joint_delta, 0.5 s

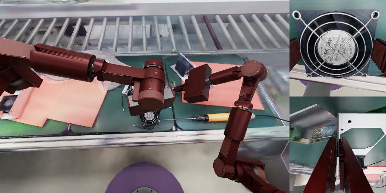R joints 151 -93 -78 -94 34 113 117, 586 -157 52, 21 61 -76, -94 33 0, 2. L joints -33 95 10 -92 -95 79 -110, 459 -22 54, 0 0 -100, 23 -97 0, 74. Base. Head 0 62. Camera 258 1 584, 48 0 -88, 0 -100 0

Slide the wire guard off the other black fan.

R500500500500500500500498 L500499501498500499490518 B500500500 E500499
